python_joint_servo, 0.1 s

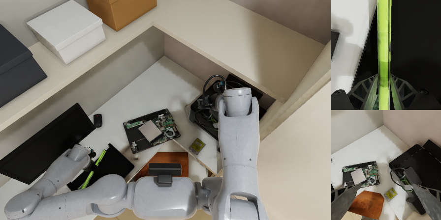R joints -67 96 82 -112 158 53 31, 354 -189 548, 57 10 -82, 16 -99 -1, 82. L joints 26 16 11 -119 -69 55 -8, 189 419 53, 0 0 -100, -36 -93 0, 18. Camera -105 8 1260, 51 -1 -86, 0 -100 1
right.servo_j([-1.178, 1.679, 1.436, -1.950, 2.755, 0.921, 0.546])
right.gripper.move(0.082)
left.servo_j([0.450, 0.279, 0.185, -2.072, -1.202, 0.964, -0.137])
left.gripper.move(0.018)

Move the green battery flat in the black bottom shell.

left.servo_j([0.593, 0.197, 0.048, -1.999, -0.875, 0.879, -0.420])
left.gripper.move(0.000)
